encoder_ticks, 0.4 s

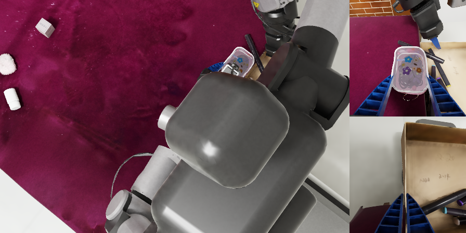R joints -25 -74 81 -76 73 -53 -97, 31 -425 -39, -52 20 -83, 7 98 20, 6. L joints -32 4 -77 -80 -145 -28 -72, 139 -279 43, -3 -82 -57, -100 4 0, 62. Camera 63 100 1492, 9 -12 -99, -81 -59 0
1765,1204,2966,1189,2878,1447,941,6,1688,2095,1173,1136,399,1728,1231,62

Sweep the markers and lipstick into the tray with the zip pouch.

1765,1204,2966,1189,2878,1447,941,0,1675,2108,1186,1104,405,1704,1223,51
